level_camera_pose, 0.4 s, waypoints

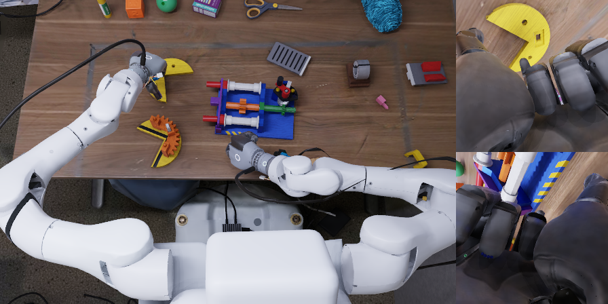R 65 1215 390, 27 71 65, 92 1 -39, 72, tips -66 -128 232, -65 -213 231, -25 -142 130, -7 -151 124, 12 -154 121. L -210 1169 568, -15 99 -5, 2 6 100, 61, tips -60 131 229, -61 203 228, -20 146 129, -1 148 123, 18 153 118. Camera 1279, 0 96 29, 100 0 0
R516804348527571565592501461072t500500500i500500500m500500500r500500500l500500500 L447792392485599495502506600061t500500500i500500500m500500500r500500500l500500500

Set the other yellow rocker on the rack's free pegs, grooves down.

R516804348527571565592501461074t500499500 L447796404484598488460505591072t499497500i498505500
